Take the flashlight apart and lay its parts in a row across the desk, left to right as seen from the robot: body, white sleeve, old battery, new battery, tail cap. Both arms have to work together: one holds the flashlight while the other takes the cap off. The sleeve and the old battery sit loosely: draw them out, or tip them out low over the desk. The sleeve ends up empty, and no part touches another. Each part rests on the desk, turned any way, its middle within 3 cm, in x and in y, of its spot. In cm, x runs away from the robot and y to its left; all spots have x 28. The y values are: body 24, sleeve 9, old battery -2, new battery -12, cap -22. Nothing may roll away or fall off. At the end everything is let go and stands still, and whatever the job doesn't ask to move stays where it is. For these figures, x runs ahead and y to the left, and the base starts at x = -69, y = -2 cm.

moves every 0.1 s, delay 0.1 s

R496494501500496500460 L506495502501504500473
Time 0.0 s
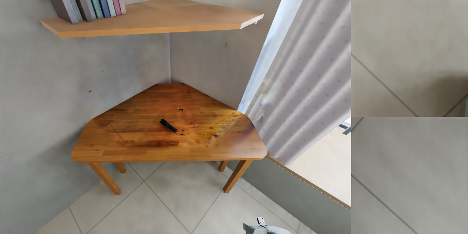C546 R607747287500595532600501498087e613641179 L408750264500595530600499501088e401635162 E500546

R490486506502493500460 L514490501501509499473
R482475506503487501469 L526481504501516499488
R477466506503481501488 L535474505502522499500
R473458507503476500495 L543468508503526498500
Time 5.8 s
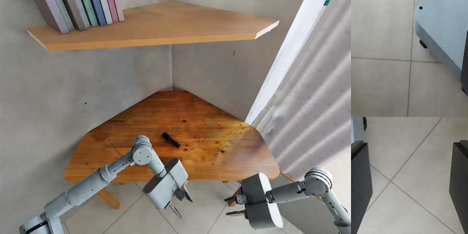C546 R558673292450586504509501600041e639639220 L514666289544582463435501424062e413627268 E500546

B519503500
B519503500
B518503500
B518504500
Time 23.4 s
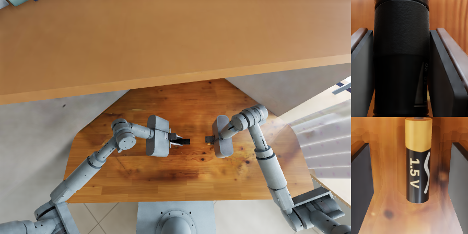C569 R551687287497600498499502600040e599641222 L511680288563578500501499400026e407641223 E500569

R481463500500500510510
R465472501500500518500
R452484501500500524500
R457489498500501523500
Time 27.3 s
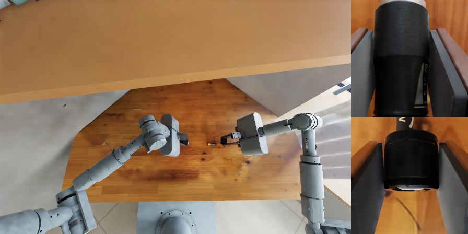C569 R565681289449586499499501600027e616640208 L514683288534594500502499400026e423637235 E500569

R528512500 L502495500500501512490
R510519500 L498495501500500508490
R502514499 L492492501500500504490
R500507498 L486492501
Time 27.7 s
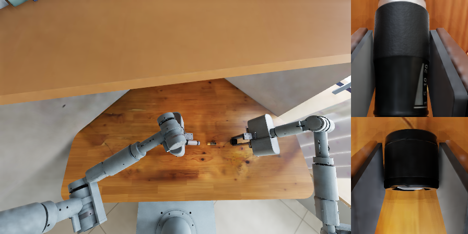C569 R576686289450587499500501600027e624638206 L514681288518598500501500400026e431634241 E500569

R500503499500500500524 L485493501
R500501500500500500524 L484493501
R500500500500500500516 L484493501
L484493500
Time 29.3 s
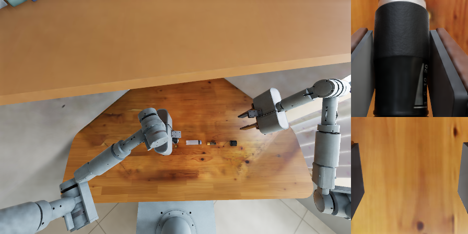C569 R582669308464593500499500600050e624635232 L501675289518598500501500400026e423635240 E500569

L490502500500500496490
L481503499500501493490
L464506497500502488490
L452507497499503483490
L444509496498503483490
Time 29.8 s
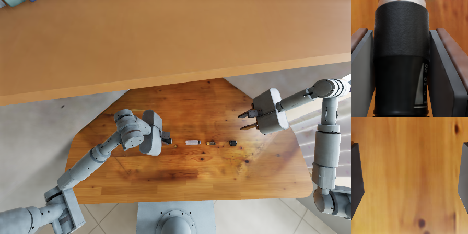C569 R582669308464593500499500600050e624635232 L491676288533594499498500400026e409638233 E500569

L440510496499503483490
L451513497499502486490
L462515497498501490490
L480518499499501495490
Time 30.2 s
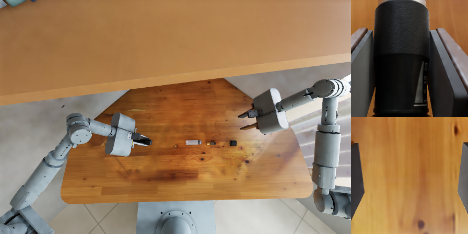C569 R582669308464593500499500600050e624635232 L470680288555583497493501400026e384638219 E500569

L493521501
L498515499
L500508499
L500503500500500500535
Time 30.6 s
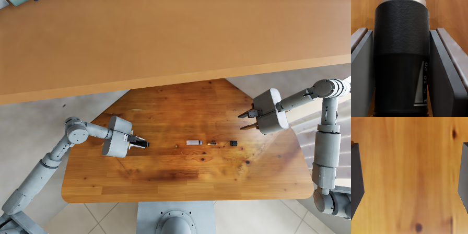C569 R582669308464593500499500600050e624635232 L466687287557582495492500400026e380637215 E500569

L500500500500500500535
L500500500500500500525
L500500500500500500505
L500490500
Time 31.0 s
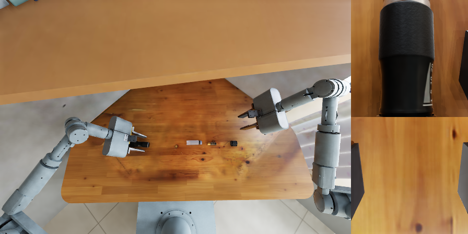C569 R582669308464593500499500600050e624635232 L467687287557582496492500400060e380637215 E500569

L500480500
L512473501500499501490
L525469502500498501490
L541481503501498501500
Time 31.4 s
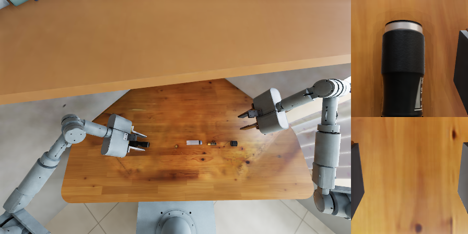C569 R582669308464593500499500600050e624635232 L470679287556583495494499400053e383637218 E500569

L553496504501498502500
L557500503500498502500
L558498503500498501500
L557498503501498502500
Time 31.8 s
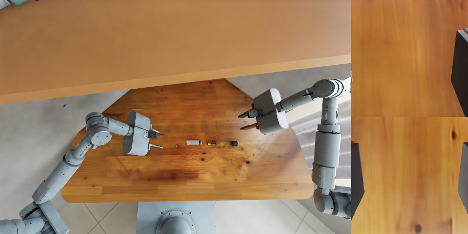C569 R582669308464593500499500600050e624635232 L491676288554584498498499400052e399640224 E500569

L557499502501498502500
L556499502500498502500
L554499502500498502500
L540499502500498501500
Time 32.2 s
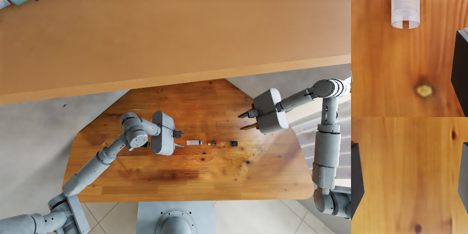C569 R582669308464593500499500600050e624635232 L515676289551586500501499400052e417639230 E500569

L528499501e514495513
L514498501e503497511
L502499502
hold
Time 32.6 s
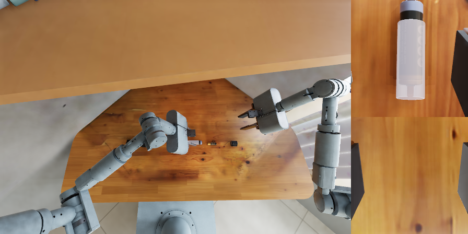C569 R582669308464593500499500600050e624635232 L526675290551586501503500400052e425637234 E500569

hold
L499509498
L498518497
L497522496
L498521497500501501500
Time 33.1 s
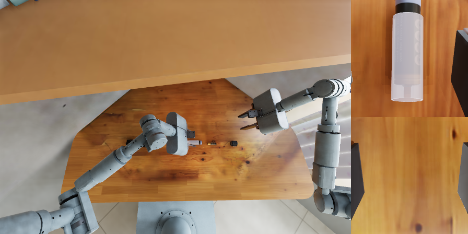C569 R582669308464593500499500600050e624635232 L525679289551586501502500400052e424638233 E500569

L499518498
L499515499
L499508500e495500502
L499502500e496500503
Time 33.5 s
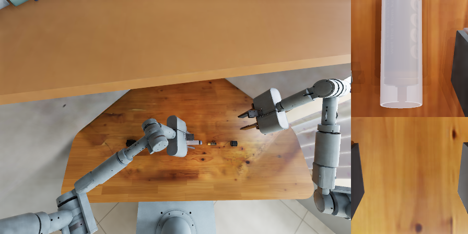C569 R582669308464593500499500600050e624635232 L525686289550586501502500400052e422639231 E500569

hold
hold
hold
L500500500500500500464
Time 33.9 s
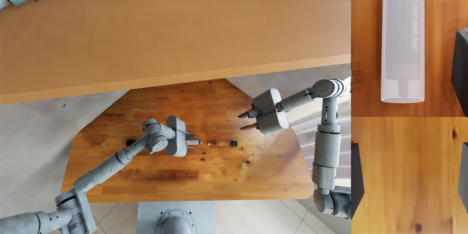C569 R582669308464593500499500600050e624635232 L525687289550587501502500400052e421639232 E500569

L500500500500500500464
L500500500500500500481
L500500500500500500494
L500500500500500500494
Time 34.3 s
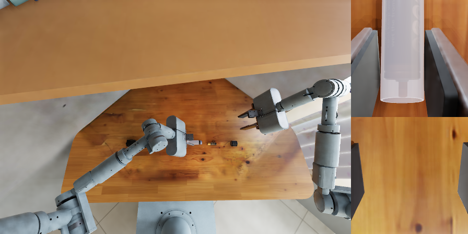C569 R582669308464593500499500600050e624635232 L525687289550587501502500400022e421638232 E500569

L500500500500500500494
L492494500500500502504
L484489500500500505500
L481489500500501511500
L480491501500501517500
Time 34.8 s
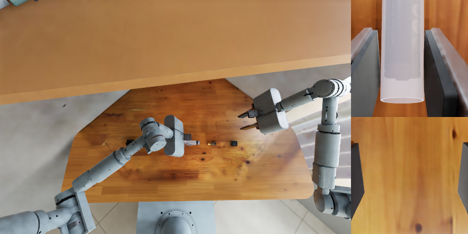C569 R582669308464593500499500600050e624635232 L519685288544590500502499400021e422638234 E500569

L491492502501500518500
L504492502501500517500
L506494501500500516500
L505495501500500515500
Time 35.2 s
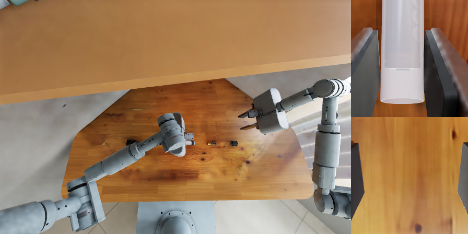C569 R582669308464593500499500600050e624635232 L516682288518598500502499400021e431633242 E500569

L497493501501501508500
L488491501
L483492500
L483493500
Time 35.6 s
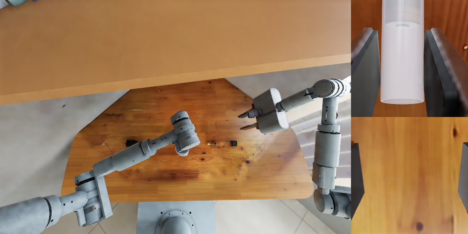C569 R582669308464593500499500600050e624635232 L514679289508600501501501400021e437630246 E500569

L483493501
L482492500e493504496
L483492500e494504495
L485494500
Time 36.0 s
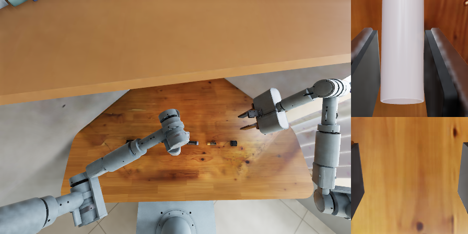C569 R582669308464593500499500600050e624635232 L506675289508600501501501400021e433632245 E500569

L491497500
L498499500
hold
hold
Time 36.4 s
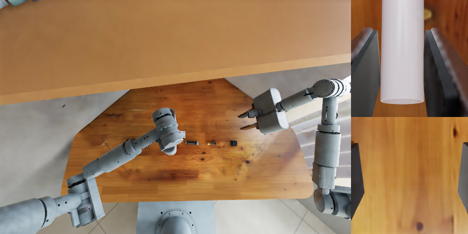C569 R582669308464593500499500600050e624635232 L503674289508600501501501400021e430633244 E500569

L498503500500500497500
L496506500499500493500
L491511498499500486500
L489514498500499480500
L486517498500499479500
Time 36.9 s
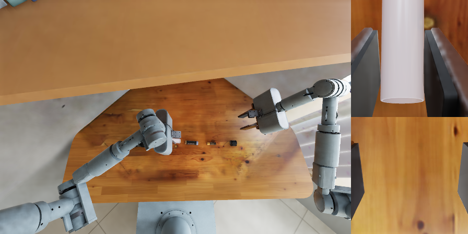C569 R582669308464593500499500600050e624635232 L501677289525597501501501400021e421636238 E500569

L487517497499500479500
L489517498499499486500
L491518498500499493500
L496513499
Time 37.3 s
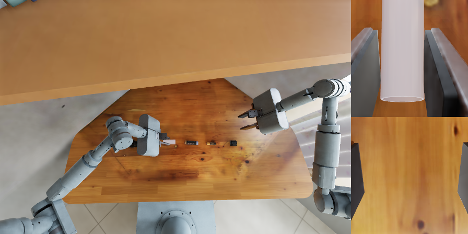C569 R582669308464593500499500600050e624635232 L496684289548588501502500400021e404640225 E500569

L498509499
L500503500499500500529
L500500499499500500529
L500500501500500499515
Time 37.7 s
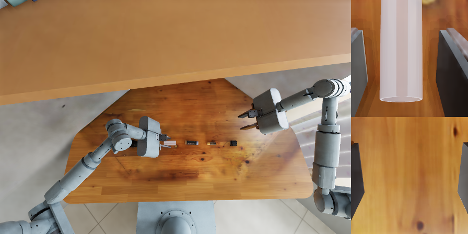C569 R582669308464593500499500600050e624635232 L497686288550587501501500400043e403641223 E500569

hold
L500491500
L500481500
L496473512
